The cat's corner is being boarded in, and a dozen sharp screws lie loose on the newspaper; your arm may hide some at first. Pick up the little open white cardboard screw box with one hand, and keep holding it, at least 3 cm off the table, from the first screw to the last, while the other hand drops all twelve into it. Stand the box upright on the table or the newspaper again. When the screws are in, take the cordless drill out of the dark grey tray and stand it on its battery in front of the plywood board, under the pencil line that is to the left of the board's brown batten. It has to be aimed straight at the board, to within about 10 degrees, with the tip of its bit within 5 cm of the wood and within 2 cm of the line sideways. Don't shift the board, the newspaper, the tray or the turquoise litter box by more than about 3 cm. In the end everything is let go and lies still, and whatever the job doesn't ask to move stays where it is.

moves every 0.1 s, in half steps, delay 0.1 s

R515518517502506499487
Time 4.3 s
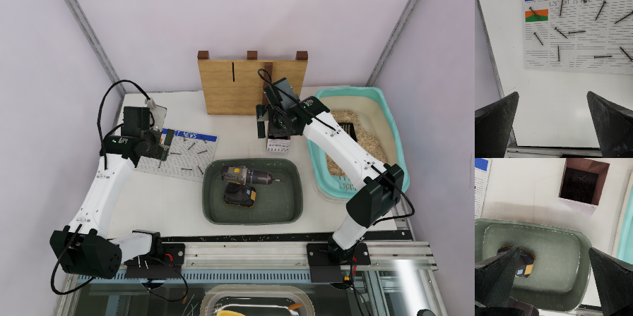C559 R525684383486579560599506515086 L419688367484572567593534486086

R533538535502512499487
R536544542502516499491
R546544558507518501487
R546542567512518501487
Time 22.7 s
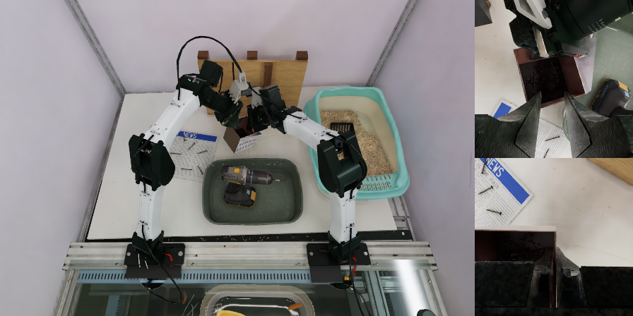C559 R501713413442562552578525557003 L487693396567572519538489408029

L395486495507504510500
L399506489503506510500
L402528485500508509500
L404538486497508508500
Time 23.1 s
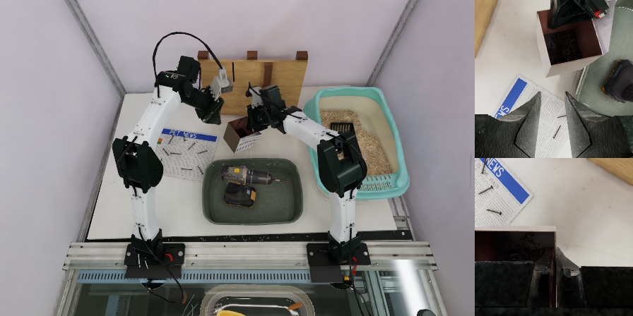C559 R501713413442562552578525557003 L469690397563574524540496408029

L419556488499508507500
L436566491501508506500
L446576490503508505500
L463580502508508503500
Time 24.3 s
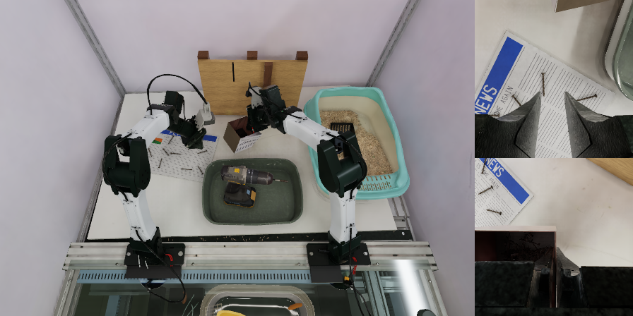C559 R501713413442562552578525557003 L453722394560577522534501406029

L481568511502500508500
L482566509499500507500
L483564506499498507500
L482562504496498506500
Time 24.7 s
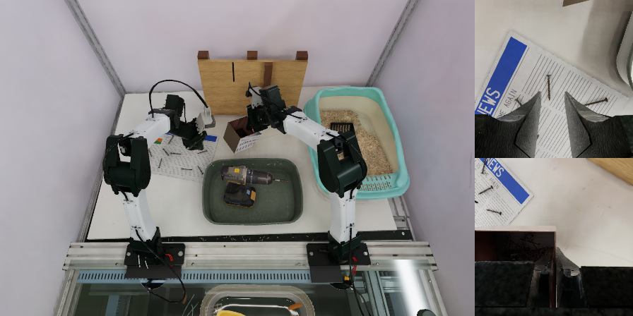C559 R501713413442562552578525557003 L452727395559577525534504406029

L481558502495498507500
L482554504495498507500
L481556502495498507500
L481558498495498507500
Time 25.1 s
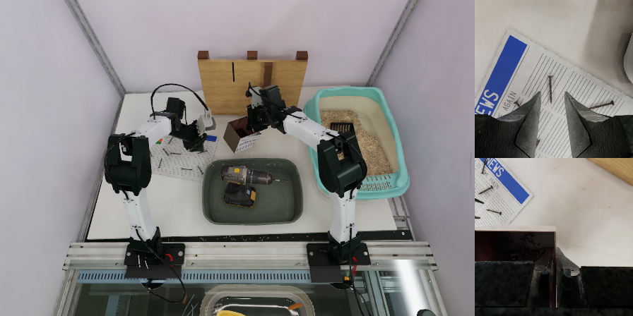C559 R501713413442562552578525557003 L452729395559577525534505406029

L481552498495498507500
L483546497493498508500
L482540500495498507500
L484540499492498506500
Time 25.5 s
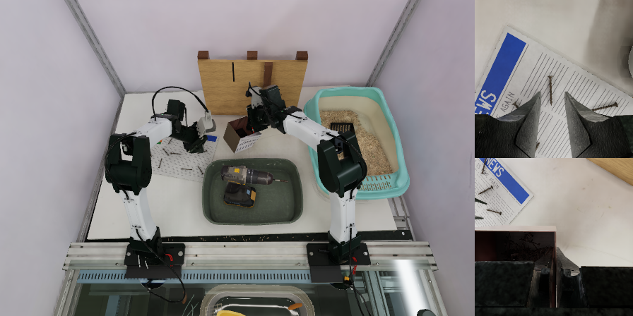C559 R501713413442562552578525557003 L452731395558577526534506406029

L484538499492498506500
L485540496492498506500
L486534498494498505500
L491518500
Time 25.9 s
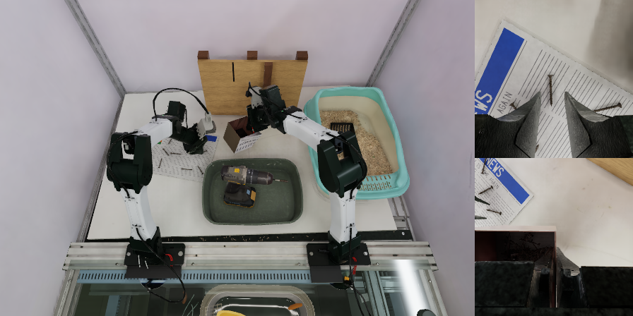C559 R501713413442562552578525557003 L451735395556579524534504406029

L496504500
hold
hold
hold
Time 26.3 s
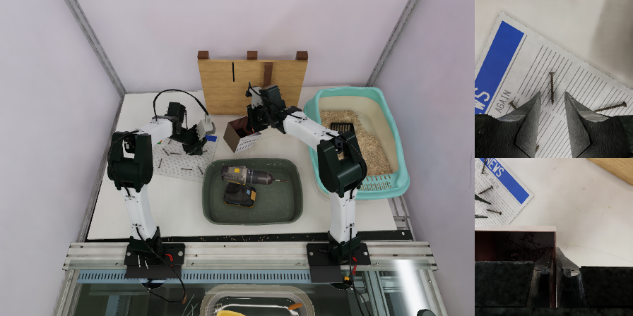C559 R501713413442562552578525557003 L450736395556579524534504406029

L503506501
L505512506500496500500
L505518506
L505524502
L504524498
L504522498
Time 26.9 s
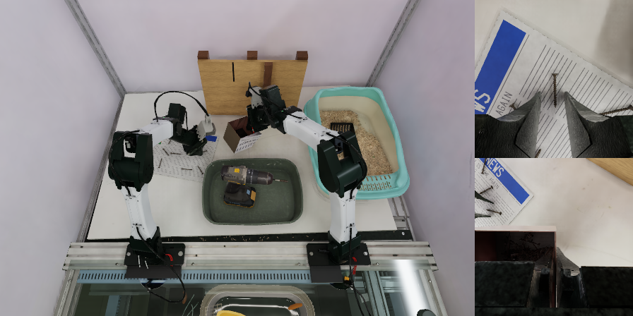C559 R501713413442562552578525557003 L450738396555579525535506406029

L504526498497496499472
L504532498496498500472
L503528496496498500483
L501526497
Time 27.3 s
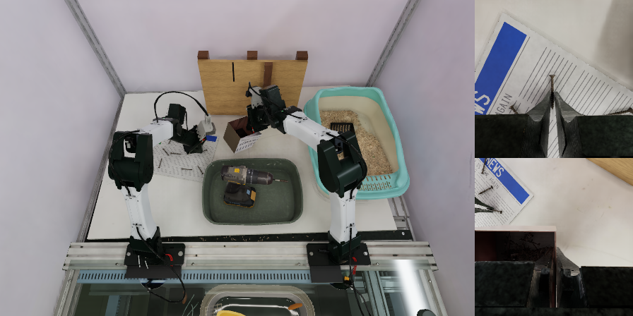C559 R501713413442562552578525557003 L450738396557578526536506407005

L502496495496498502500
L505466496498498501500
L505438496500498500497
L503438496
L507410501504498500497
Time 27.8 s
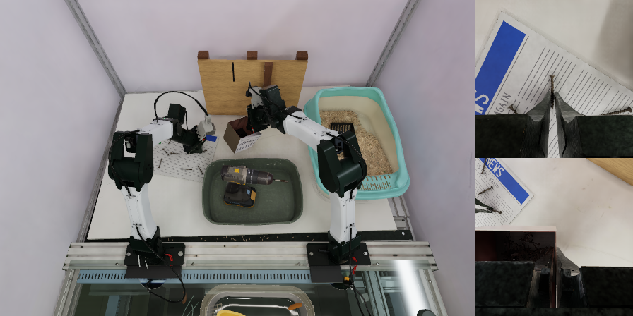C559 R501713413442562552578525557003 L450737395556579525536504407005

L514388506510498497497
L517372507512498497497
L518392505509498496497
L522394500507498497497
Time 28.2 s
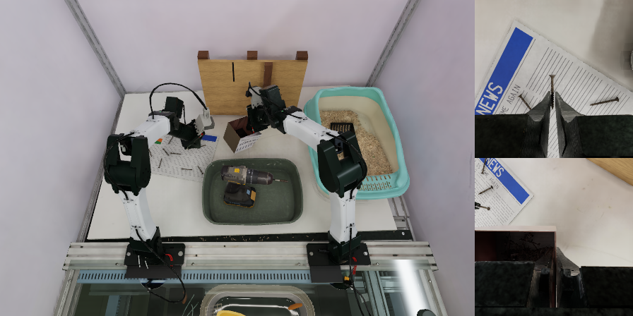C559 R501713413442562552578525557003 L450725397556577529536509407005

L523396493
L525386492503498496497
L523398493505498496497
L527394491506498495497
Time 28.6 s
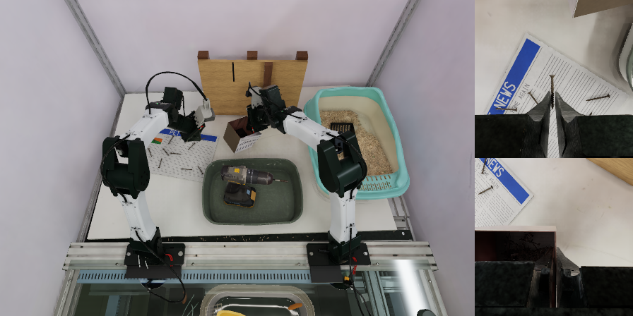C559 R501713413442562552578525557003 L452714398557577530536510407005

L531394487505498496497
L539384490505498496497
L535402490505498496497
L548410488505496496497
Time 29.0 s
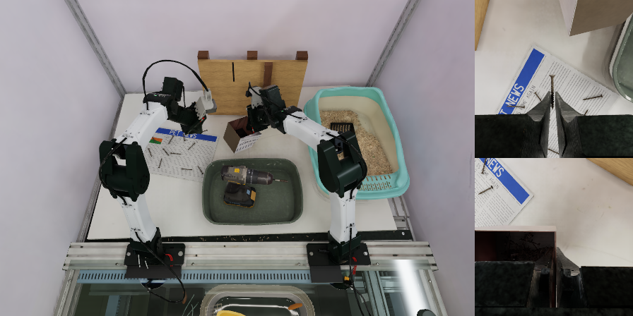C559 R501713413442562552578525557003 L455705399557575532536512407005

L561422484502496495497
L576418487505496496497
L591430491506496495497
L597452493506494495497
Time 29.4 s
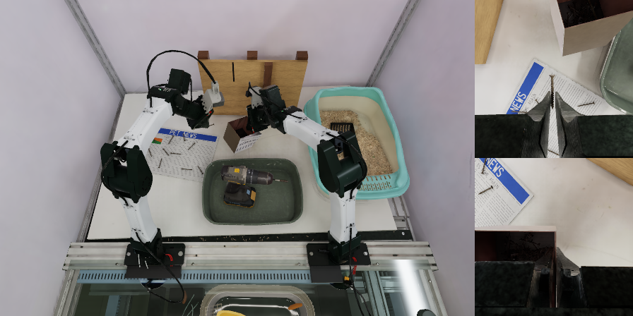C559 R501713413442562552578525557003 L464696398558574533535514407005

L598474495504494494497
L571480504505492496497
L573484513506492495497
L578484520508492494497
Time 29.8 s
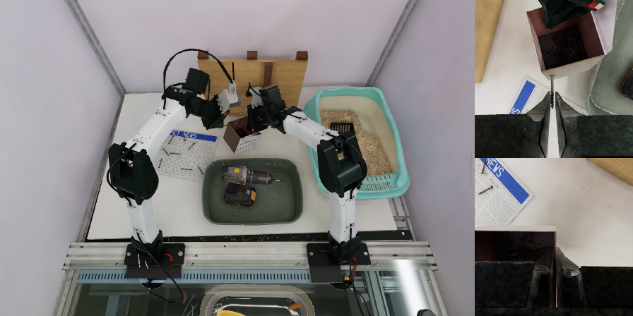C559 R501713413442562552578525557003 L476694395559574533534515407005

L596484520512492492497
L582482513510494493497
L566484512507494492497
L552486515505494493497
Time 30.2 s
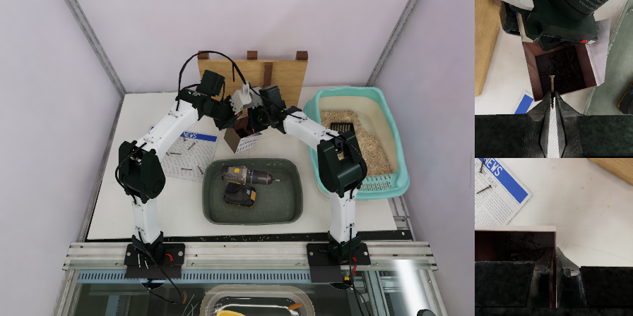C559 R501713413443563552579524557003 L486696396559573535534517408005

R498496501 L539488517505494493497
R498496501 L537490513505496493497
R496496502 L533492508505496493519
R496496500 L528494507504498494519
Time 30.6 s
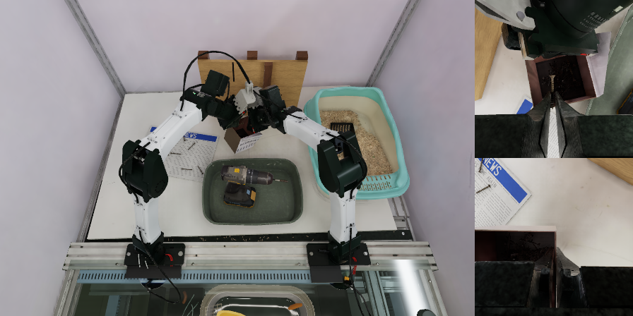C559 R501713413443563552578524557003 L489696397558572537536517408006

L504488498496482495516
L483486488489466496500
R499500503 L465486479483452497500
R495500503 L454476474480444496500
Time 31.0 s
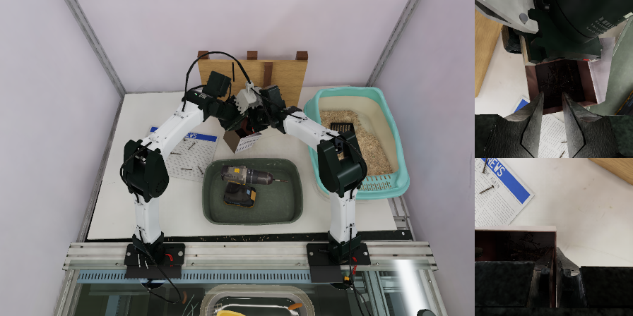C559 R501713412441562552578525558003 L489698397555574539544514411023

R490498503 L443464470480440496500
R490498507 L437466466479438497500
R491498509 L435480463477438498500
R491498513 L429494463475436499500
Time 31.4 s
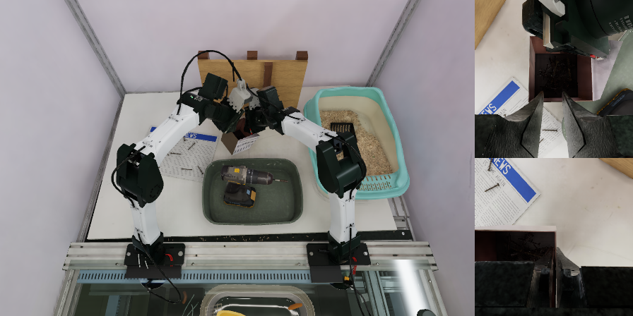C559 R497713410440562550576526559003 L485695392547576545564506423023

R495498518504506498498 L424510463471434501500
R494498521504506498498 L431520467471434501500
R491502518503506496498 L442518472477436498500
R489504519503506496498 L449516473479436497500
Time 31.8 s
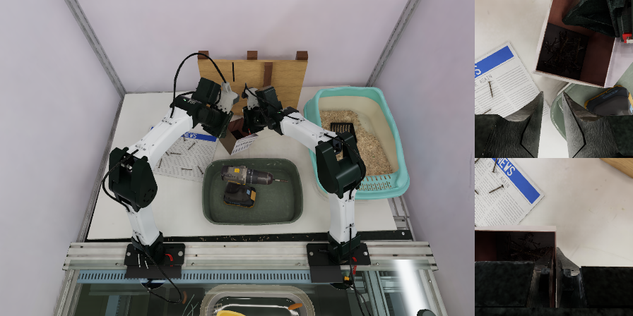C559 R497712411439561550576527559003 L475700387531584544583499444023

R489508519502506495498 L451514477482436495500
R487514515500506496498 L454516482483436497500
R484520512499504494498 L455520484483436497500
R483524511497504495498 L455522486483436497500
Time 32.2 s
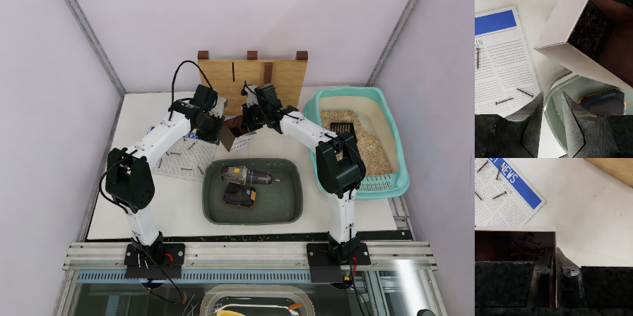C559 R495709412439560552576527559003 L471705384521589541593494465023

R484528512498504492498 L455526486483436497500
R486532513497506493498 L454532487481434498500
R488538512496506491498 L454534487482434500500
R488542512496506491498 L454538487480436501500
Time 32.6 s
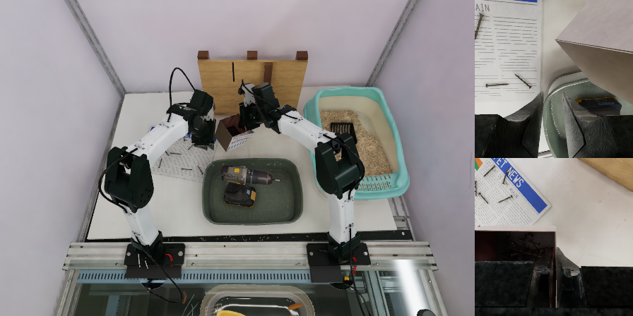C559 R493707412438558553576527559003 L466710382510593536599492492023

R488542512496506491498 L454544487479436502500
R486540511496506491498 L455550486477436502500
R486538511496506491498 L455556484475436503500
R485536514496506491498 L455556480475436503500
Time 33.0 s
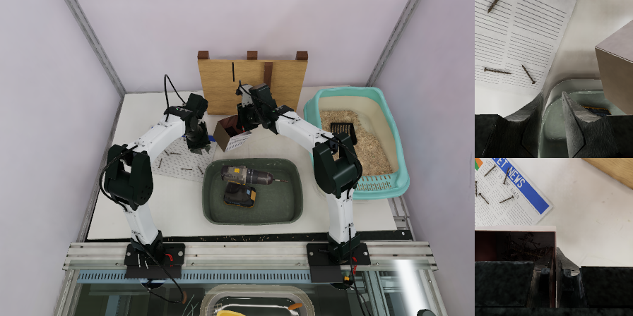C559 R491708411438559552576527559003 L461716381502596528598492520023

R486536513496506491498 L458554478475438503500
R488538512496506491498 L461552479475438503500
R491542509493506490498 L472550478476440505500
R491542509493506490498 L478548477478444504500
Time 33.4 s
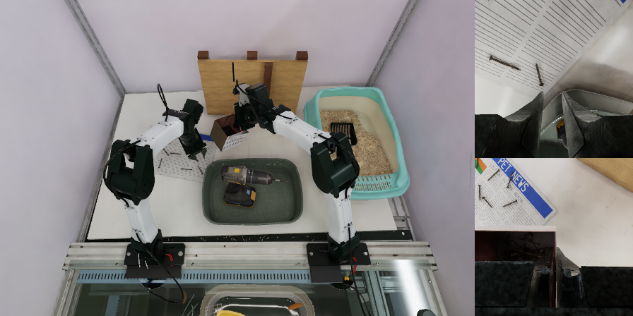C559 R488707412438558553576527560003 L456725380496599515587496549023

R492542511493506490498 L482540477480452505500
R494542510495506489498 L489532481485460505500
R498542510495506489498 L493526486487466506500
R498542510495506489498 L496522487487470506500
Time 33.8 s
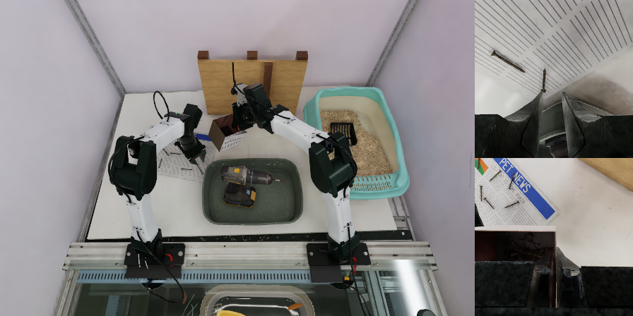C559 R487708412438558553576527559003 L456729379494600508578500563023

R498542510496506491498 L497522486487474506500
R498540510496506491498 L497522484487476506500
R498540510496506491498 L499518485489476505500
R498540510496506491498 L498514487491480504500
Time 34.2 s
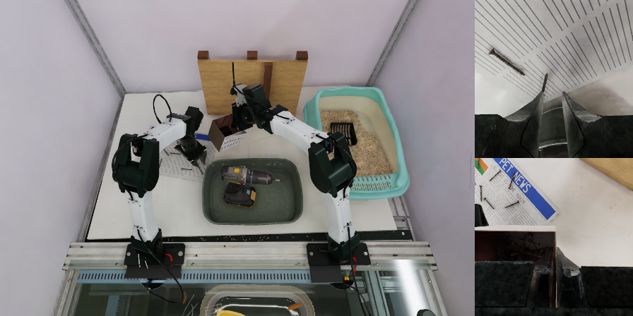C559 R486708412438559553576527559003 L457733379493600503571503570023

R498540510496506491498 L498508487492484506500
R499540512496506491498 L497506488494488505500
R501538511496504491498 L497502488494492505500
R503526505497504493498 L495500489494494505500
